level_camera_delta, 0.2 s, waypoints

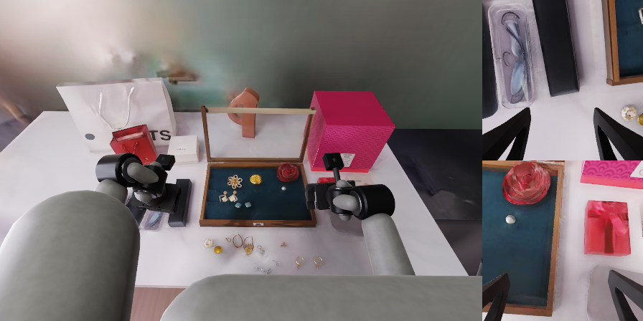R 237 565 416, -5 76 64, 100 -1 9, 89. L -205 554 370, 5 95 31, 99 0 -15, 56. Base. Camera 677, 0 72 70, 100 0 0

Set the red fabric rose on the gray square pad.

R489517508496501502500 L500500500500500500499 B500500499
